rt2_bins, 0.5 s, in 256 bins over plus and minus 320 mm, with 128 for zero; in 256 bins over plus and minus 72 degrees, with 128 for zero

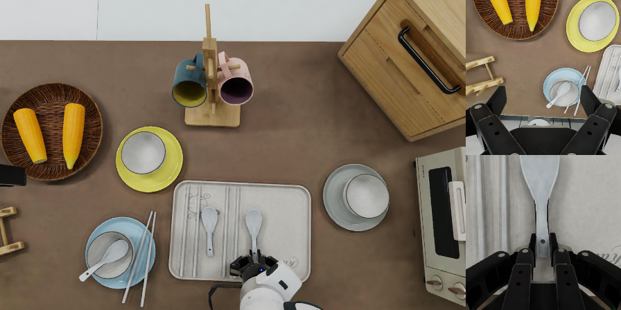R 338 -65 32, 31 -2 -95, -3 -100 1, 18. L 512 389 367, 0 0 -100, 5 -100 0, 88. Camera 473 10 904, 15 -2 -99, -1 -100 2

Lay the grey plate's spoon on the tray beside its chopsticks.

0 128 128 128 128 128 128 255 128 128 128 128 128 128 0
